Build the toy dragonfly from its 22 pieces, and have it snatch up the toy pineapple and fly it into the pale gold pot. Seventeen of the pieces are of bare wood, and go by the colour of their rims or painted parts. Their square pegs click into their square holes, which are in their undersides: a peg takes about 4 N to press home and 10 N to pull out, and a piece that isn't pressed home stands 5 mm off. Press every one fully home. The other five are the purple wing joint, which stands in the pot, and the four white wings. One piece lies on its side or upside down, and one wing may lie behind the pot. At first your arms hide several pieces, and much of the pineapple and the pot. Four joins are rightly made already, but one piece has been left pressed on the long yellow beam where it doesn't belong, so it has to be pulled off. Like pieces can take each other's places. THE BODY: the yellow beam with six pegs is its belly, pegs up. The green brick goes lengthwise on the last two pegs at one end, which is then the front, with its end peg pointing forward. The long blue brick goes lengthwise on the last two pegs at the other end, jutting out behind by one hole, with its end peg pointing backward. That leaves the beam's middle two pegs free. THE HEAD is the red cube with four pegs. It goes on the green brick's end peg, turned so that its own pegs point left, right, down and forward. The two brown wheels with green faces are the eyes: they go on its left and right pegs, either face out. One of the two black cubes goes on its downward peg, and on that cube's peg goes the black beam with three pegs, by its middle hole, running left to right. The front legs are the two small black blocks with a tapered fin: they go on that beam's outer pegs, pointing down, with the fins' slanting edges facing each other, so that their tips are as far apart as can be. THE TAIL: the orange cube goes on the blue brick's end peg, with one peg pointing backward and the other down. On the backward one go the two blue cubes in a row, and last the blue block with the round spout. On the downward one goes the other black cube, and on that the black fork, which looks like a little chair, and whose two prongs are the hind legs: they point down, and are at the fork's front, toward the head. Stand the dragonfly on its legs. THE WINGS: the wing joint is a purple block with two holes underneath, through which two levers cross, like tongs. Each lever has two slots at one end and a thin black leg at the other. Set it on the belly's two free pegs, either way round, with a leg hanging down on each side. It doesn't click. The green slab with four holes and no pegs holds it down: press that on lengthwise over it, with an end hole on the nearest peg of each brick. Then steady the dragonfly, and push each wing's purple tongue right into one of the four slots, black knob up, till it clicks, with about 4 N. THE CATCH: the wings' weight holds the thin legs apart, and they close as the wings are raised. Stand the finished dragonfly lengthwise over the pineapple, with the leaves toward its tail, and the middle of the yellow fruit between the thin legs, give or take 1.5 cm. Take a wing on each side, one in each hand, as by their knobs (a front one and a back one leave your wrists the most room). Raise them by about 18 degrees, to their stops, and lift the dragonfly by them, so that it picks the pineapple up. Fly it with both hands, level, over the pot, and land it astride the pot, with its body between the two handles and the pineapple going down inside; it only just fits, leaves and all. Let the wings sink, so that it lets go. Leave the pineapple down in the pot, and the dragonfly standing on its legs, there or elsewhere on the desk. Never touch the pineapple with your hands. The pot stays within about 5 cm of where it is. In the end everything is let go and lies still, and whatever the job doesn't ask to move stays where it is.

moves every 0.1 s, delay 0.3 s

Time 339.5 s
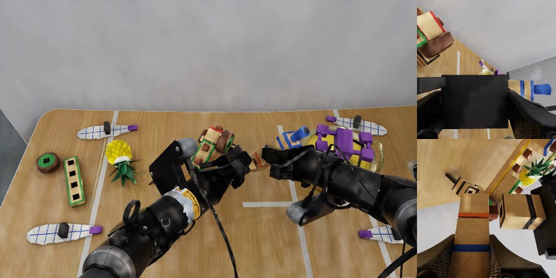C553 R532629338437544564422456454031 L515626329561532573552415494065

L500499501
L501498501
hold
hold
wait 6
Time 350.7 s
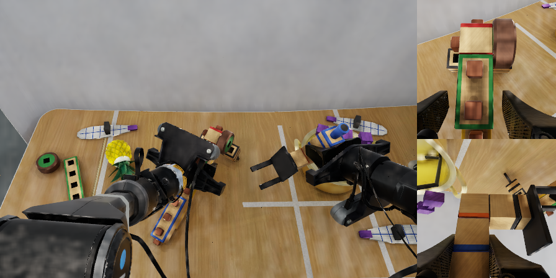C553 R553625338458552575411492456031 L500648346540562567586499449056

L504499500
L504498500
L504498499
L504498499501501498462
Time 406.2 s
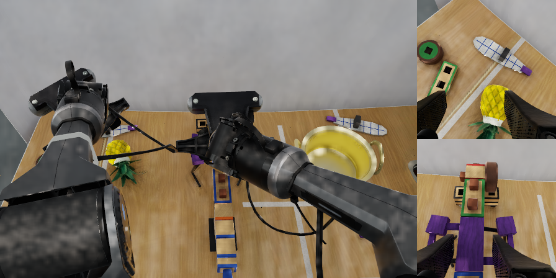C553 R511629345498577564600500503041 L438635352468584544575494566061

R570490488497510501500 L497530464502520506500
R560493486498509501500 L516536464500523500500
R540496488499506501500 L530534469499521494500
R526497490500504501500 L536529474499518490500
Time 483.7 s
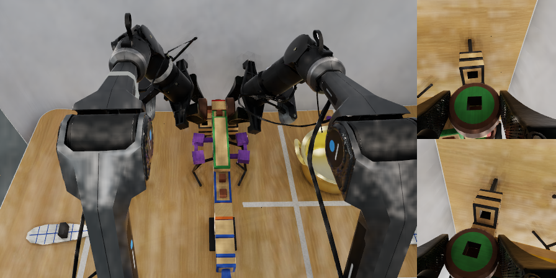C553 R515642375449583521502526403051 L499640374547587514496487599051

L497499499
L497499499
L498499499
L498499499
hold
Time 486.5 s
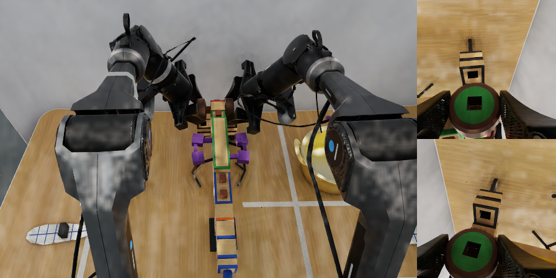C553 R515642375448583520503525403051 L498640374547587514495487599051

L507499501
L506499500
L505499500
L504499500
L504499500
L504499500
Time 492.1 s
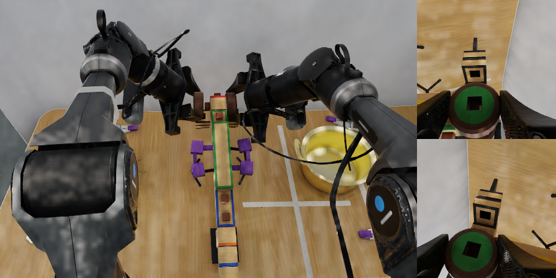C553 R514625364448574542504552414051 L497624363549582528498468595051

L500501500500499500490
L499502499501497500490
L499502499
L500501498
L501498498
L501497498
L500497498
L500497498
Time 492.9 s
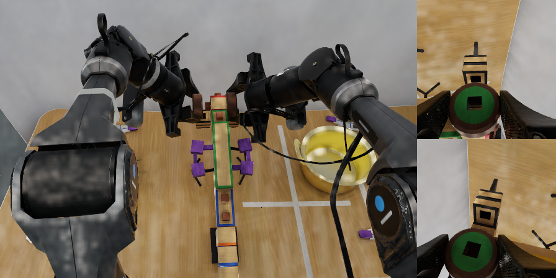C553 R515625364448574542504552414051 L496625363548583529496468595051

L501497498
L501498499
hold
hold
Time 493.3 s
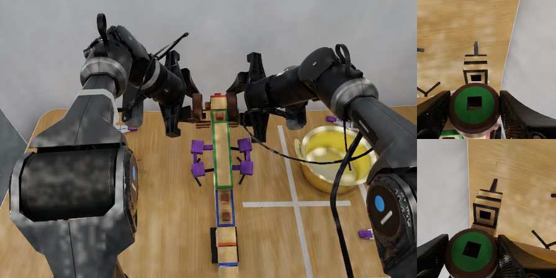C553 R515625364448574542504552414051 L496625363548582530496468595051

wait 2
L501500500
L502500500
L503500500
L504500500
L505500500
L506500501
L506501501
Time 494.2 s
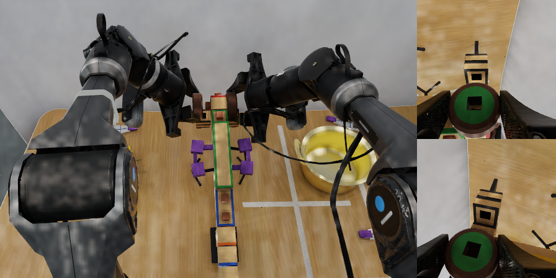C553 R515625364448574543503552415051 L497624362548582530495468595051

L506500501
L506501501
L505501500
L503501500
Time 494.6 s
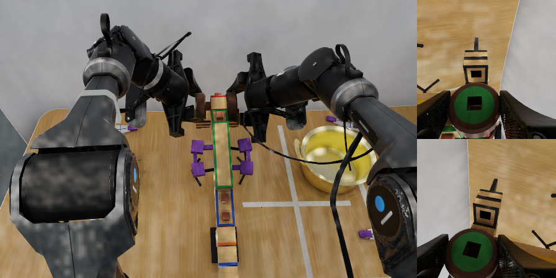C553 R515625364448574543503552415051 L498624363548582530495468595051

hold
hold
hold
R498500498 L503500499499502500490
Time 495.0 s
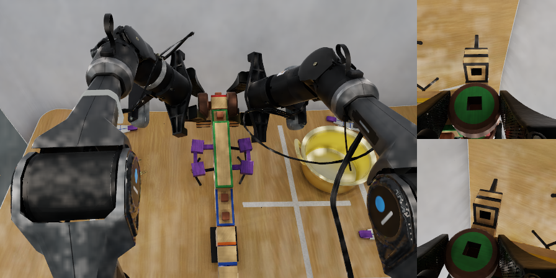C553 R515625364448574543503552415051 L499624363548582530495468595051

R496500497499499501490 L506499499498503499490
R494500496498498502490 L510498498498503498490
R492500495498498502490 L513498498499503498490
R492500494498498503490 L513497498499502498490
R491500494498497503490 L513496498499502499490
R491500494498497503490 L511497498499501499490
R490499494498497502490 L509497498499500498490
R490499494498497502490 L509498498499501496490
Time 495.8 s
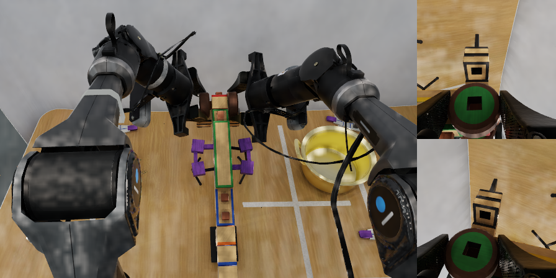C553 R515625364448574543502552415051 L500624363548582530495468595051

R490499494498497502490 L509499497499502495490
R489499494498497502490 L509498497499504495490
R489499493498497502490 L509498498499505496490
R490499494498497502490 L510498498499505498490
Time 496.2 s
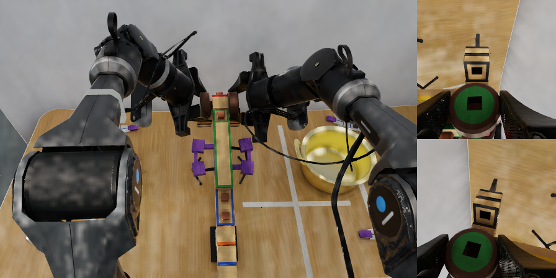C553 R515625365448573543502552415051 L500624363548582530494469595051

R492499495498498502490 L512497498499505500490
R493500496 L511498498499503499490
R494500496 L510498499499501498490
R502501500500500499490 L503500501500500499490
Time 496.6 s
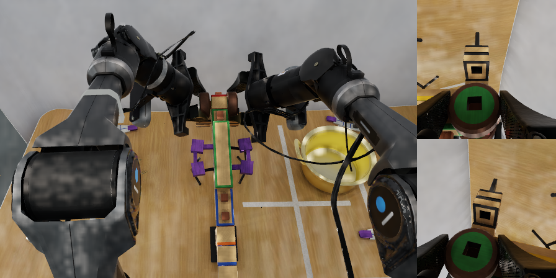C553 R515625364447573543503552415051 L500624363549582530495468595051

R508502503501501498490 L497502502500500501490
R507502503 L498502501
R507502503 L499502501
R507502503 L499502501
R507502503 L499502501
R507502503 L499502501
R507502503 L499502501
R507502503 L499502501
R506502503 L499502501
R506502503
R505502502
R504501502
R504501502
R503501502
R503501501
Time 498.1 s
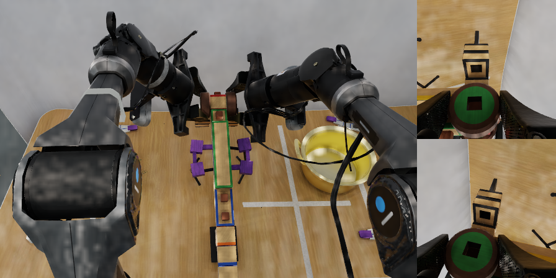C553 R514625364447573543503552415051 L500624363549582529497468595051

R502501501
R502501500
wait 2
R500500500
R499500499500499500490 L499499500
L499499500500500500520
L499500500500500500520
L500499499500500500513
hold
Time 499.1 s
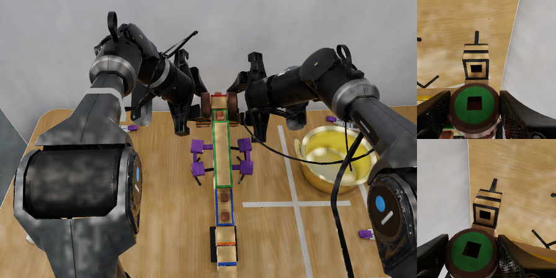C553 R515625364447573543503552415051 L501624363549582529497468595054

L502499499
hold
hold
L497499498
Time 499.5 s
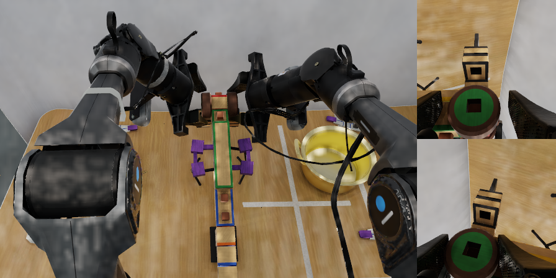C553 R515625364447573543503552415051 L500624363548583529497468595069

L493498497
L485497495
L480496494
R499502501499500501490 L478495492501501499500
R499503502498501501490 L478494492503501499500
R499506505496500500490 L481494492504501499500
R499509508494501500490 L484494493504500499500
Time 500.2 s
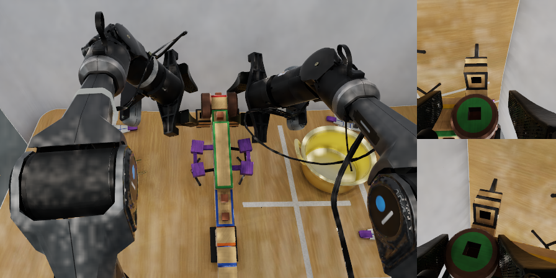C553 R515625364447573542503552415051 L494624363548583529497468595069

R500513511492501500490 L490495494503500499500
R500517513490501499490 L495495495
R500519513489501499490 L499496496
R500520513489501499490 L501496497
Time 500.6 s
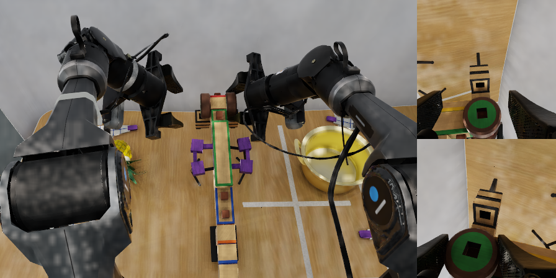C553 R514627366447575539503548413051 L487623361548582532497465594069

R500520512489501499490 L501497497
R500520511489501499490 L501497497
R500518509490501500490 L501497498
R501516507491501500490 L502497498
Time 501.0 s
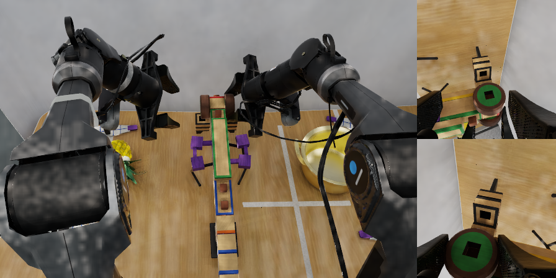C553 R514634371448580531504538408051 L486623361548581533497464593069

R501512505493501500490 L501498499
R501510504494501500490
R501507502496501500490
R502505502497501500490
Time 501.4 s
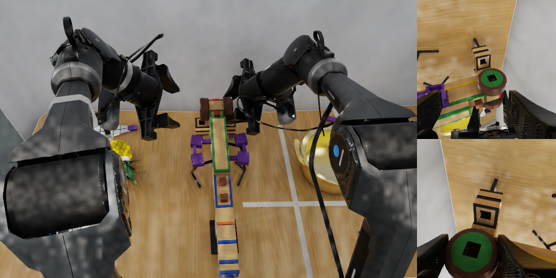C553 R514639374448582523504529404051 L486622360549581533497464593069

R502503501
R502502500
R502501500
R502501500
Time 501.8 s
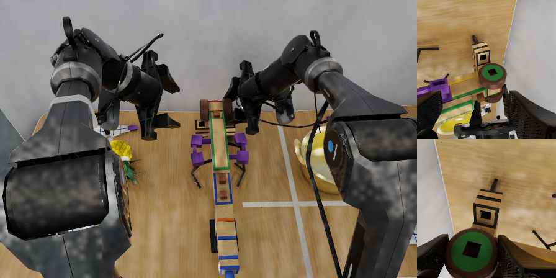C553 R514642375448583520504526403051 L486622360549581533497464593069

R502501500
R502501500
R502501500
R502501500
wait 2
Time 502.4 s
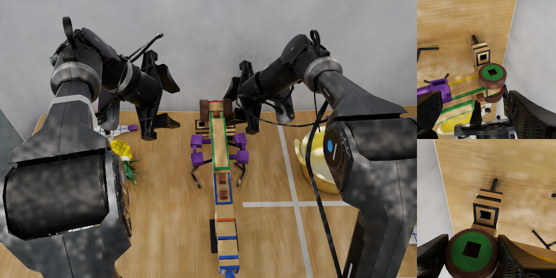C553 R514642375448583519504525403051 L486622360549581533497464593069

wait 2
R500501499
R499500499 L499500500
R499500499500499500514
R499500499500499500509
hold
R498501498
R498501498
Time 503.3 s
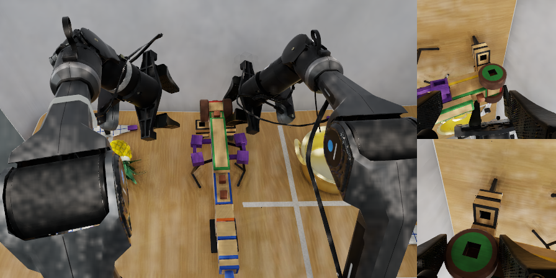C553 R514641375448583519504525403058 L486622360549581533496464593069

R498501499
R498501499
R499498498 L496503503502503503500
R500495498 L491507506503505506500
R503487496 L480516511507511513472
R505479496 L469525516509515519472
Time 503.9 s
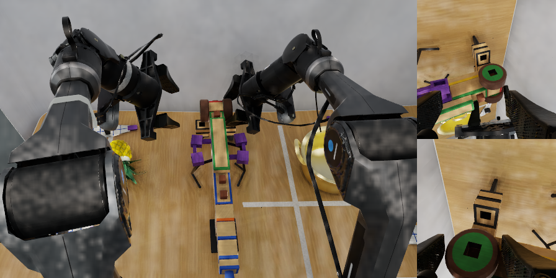C553 R514641375448583519504525403060 L486622360549581533497464593069

R502468497503499498500 L456535520511522526485
R499461500506498495500 L449538523512526531500
R487455505512495489500 L445538523512530533500
R476452508517493484500 L444537523511532534500
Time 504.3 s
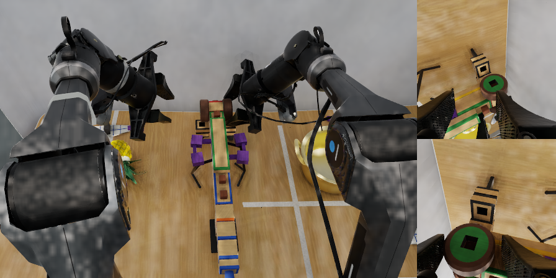C553 R515639373448584517505524403060 L481626362543584533514458589043

R467453501521490479500 L445535522509533533500
R465457493523489476500 L445533521507534533500
R475472474520486472500 L447531519505535532500
R486484460518484470500 L448529518504535532500
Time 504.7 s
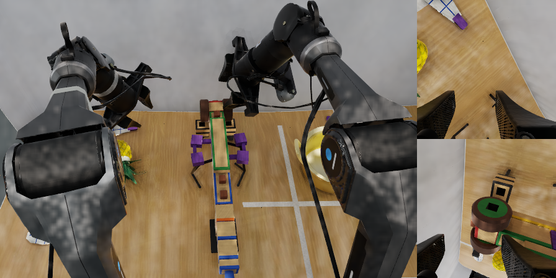C553 R510625375458587526515535407060 L465638369524591533556459572042

R501497448517481467500 L453525516502532529500
R512505442516479465500 L458522515501529525500
R519505445518477466500 L469516512500521519500
R522503450519475467500 L478511510500516514500
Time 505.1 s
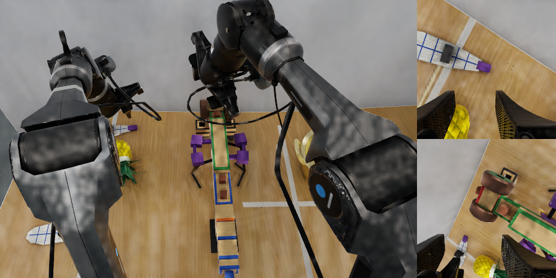C553 R501618364481591537545541421060 L449648374507594533589480541042

R521500457521472470500 L487507507501508508500
R521499461522470472500 L492504505501504505500
R513505465521469476500 L495503504501502503500
R504512467520468478500 L496503503
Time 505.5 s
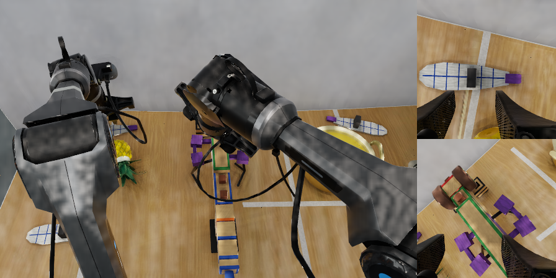C553 R508621344505587550578528444060 L440652377497595532598497518042

R494520470517470484500 L496503503
R488524472513472488500 L496503503
R487521478509478493500 L497503503
R488516483505484496500 L498502502
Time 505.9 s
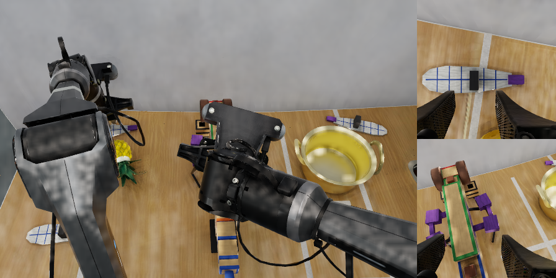C553 R513624331508572569597509479060 L439652377496594533599499516042

R491508491503490499500 L499501502
R494503496502495501500
R496500499501497501500
R497499499
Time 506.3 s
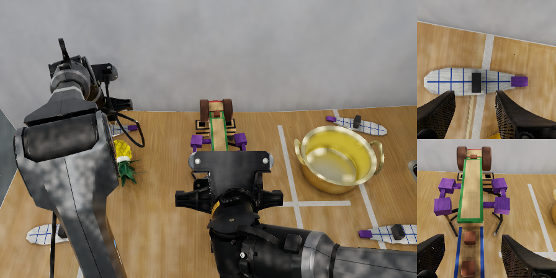C553 R510631323498565576600501502060 L439653378495594533599500515042

R497499499
R497500499
R498500499
hold
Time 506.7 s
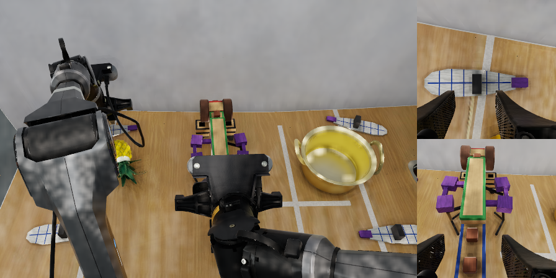C553 R510632323497565576600501504060 L439653378495594533599500515042

hold
hold
hold
R500504505500500500495 L500505501500499499493
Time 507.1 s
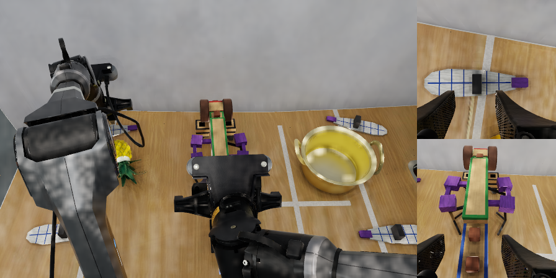C553 R509631323495564576600501505060 L438653378495594533599500515042

R500508510500501500495 L500511502500499499493
R499513516 L500518506
R500518520 L500522508
R500519520 L501522509
R500517518 L501519508
R500514513 L501514507
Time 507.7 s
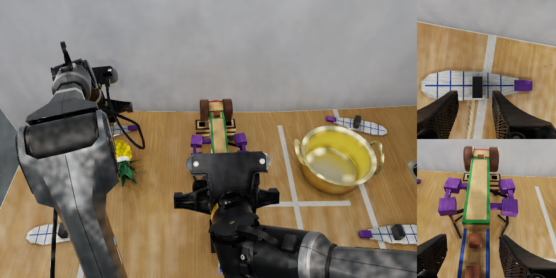C553 R509633326494564577600502506055 L438657379495594533599500515036

R500511510 L502509506
R501508506 L502505504
R502506504 L503502503
R502504503 L503500502
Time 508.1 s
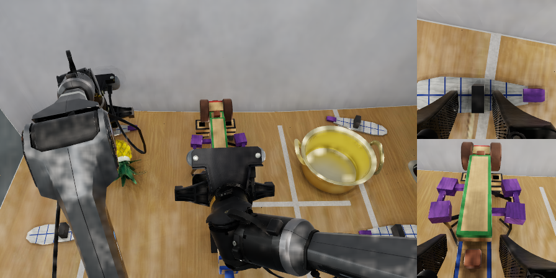C553 R508638331494564577600502506055 L437664381495594533599500516036

R503504502 L503500502
R502504501 L502500501
R502504501 L502500501
R502503501499501499463 L502500501501500499464
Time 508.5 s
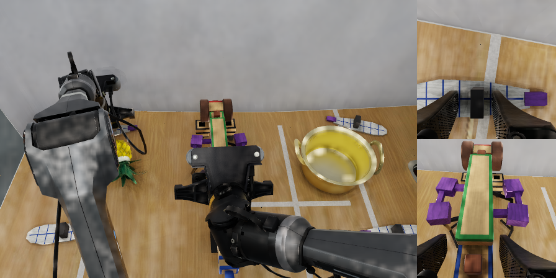C553 R508638332494564577600502506055 L437665381494594533599500516036

R502501501500501499463 L502500501501500499464
R501501501500501500478 L501500500501500500479
R500500500500501500488 L501500499500500500489
R500500500500500500488 L501501498500500500489
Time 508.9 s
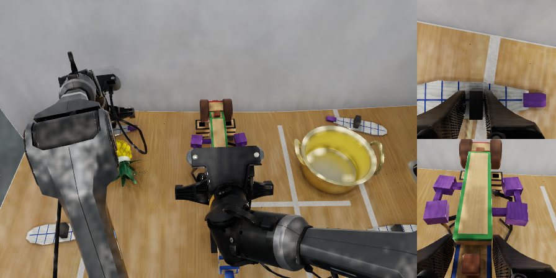C553 R509639332495564576600501506036 L437664382495594534599500516016

R500500500500500500488 L501500498500500500489
hold
hold
hold
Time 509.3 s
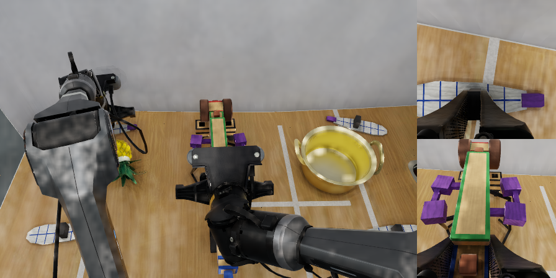C553 R509639332495564576600501505032 L437664382495594534599499516011

hold
hold
hold
hold
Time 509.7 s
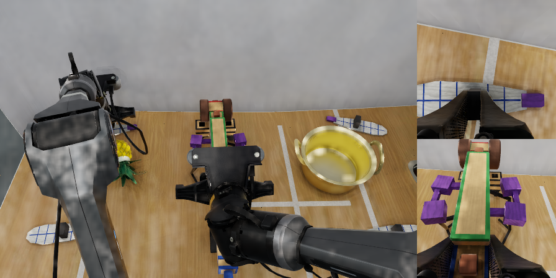C553 R509639332495564576600501505032 L438664382495594535599500516011

hold
L500497500
L501494501
L500488501500499499490
L500482501
L506472500502500500490
L512463500503502500490
L524457493503504500490
L535456485501506500490
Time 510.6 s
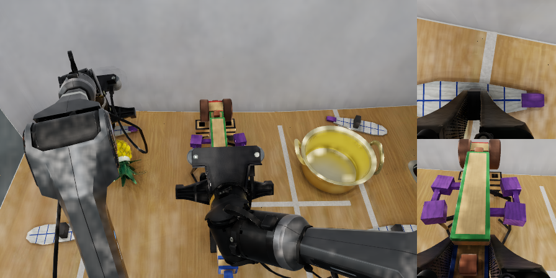C553 R509639332495564576600501505032 L439663380496595532599499516011

L546457472500509500490
L552458463500511502490
L551463456501512503490
L548467452501512503490
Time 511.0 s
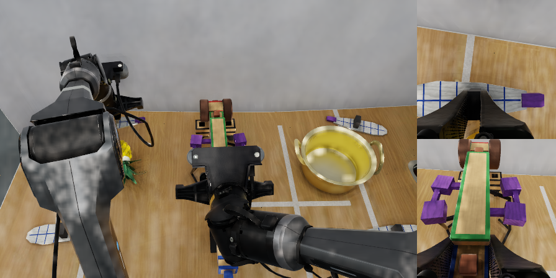C553 R509639332495564576600501505032 L448650377499594534599497511011

L538476458501509503490
L530481465501507503490
L520488479501504502490
L514492489502502502490
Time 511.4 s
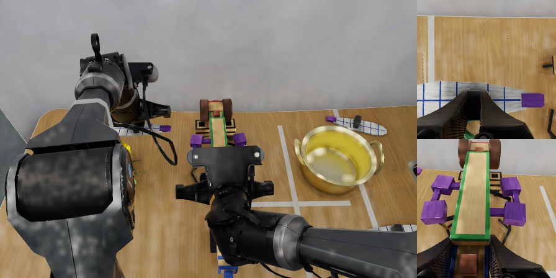C553 R509639332495564576600501505032 L465639362502594534600499497011

L508494497
L505495501
L502495503
L500495504
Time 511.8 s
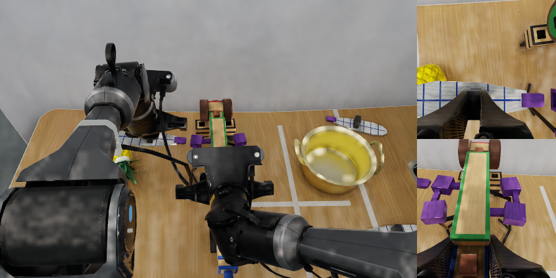C553 R509639332495564576600501505032 L473636353503594533600500492011

L499495504
L498495504
L498495504
L498495504
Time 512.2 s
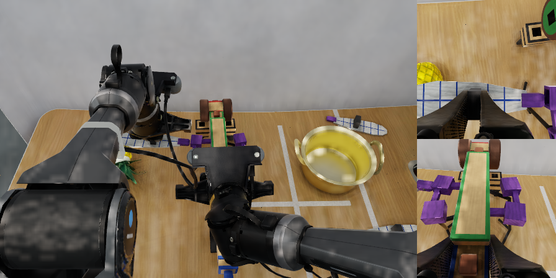C553 R509639332495564576600501505032 L475636353502594533600500492011

L498495504
L499496504
L499497503
L499498503
L500498502
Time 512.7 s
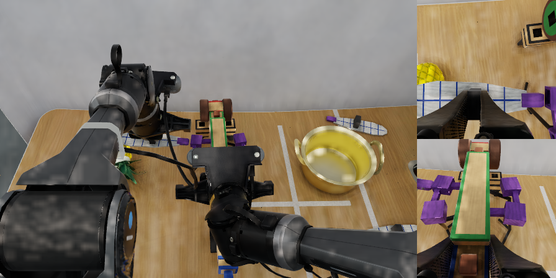C553 R509639332495564576600501505032 L474635353502594534600501492011

L500498502
hold
hold
hold
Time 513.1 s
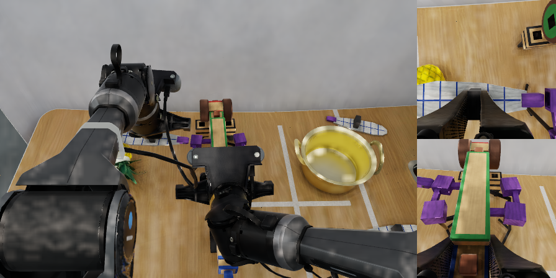C553 R509639332495564576600501505032 L474635353502594535600501492011

hold
L500502500499501500490
L500502500498502501490
L500502500498502501490
L500503499497502501490
L500505498497502500490
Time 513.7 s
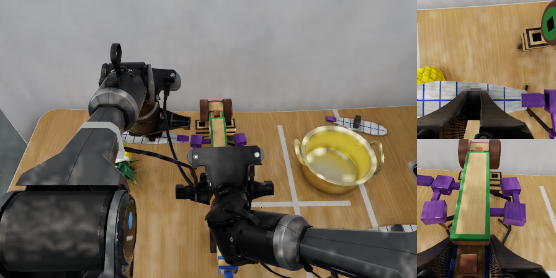C553 R509639332495564576600501505032 L474634354502594535600501492011

L500505497
L500503498
L500502499
L500502499
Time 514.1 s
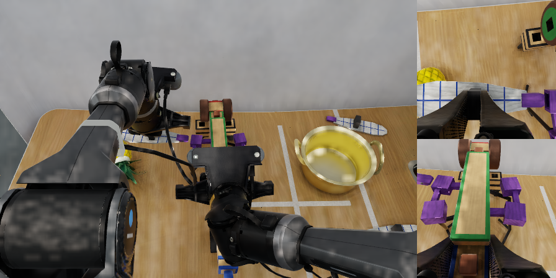C553 R509639332495564576600501505032 L474634354501594534599502490011

hold
hold
hold
hold
